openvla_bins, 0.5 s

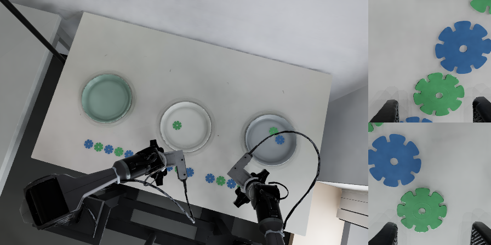R 209 215 922, 1 16 99, 69 -71 11, 43. L -89 139 944, 0 17 99, 17 97 -16, 43. Camera 986, -1 -16 -99

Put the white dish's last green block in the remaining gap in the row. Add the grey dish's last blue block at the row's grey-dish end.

185 51 131 128 127 113 117 153 66 126 129 133 146 117
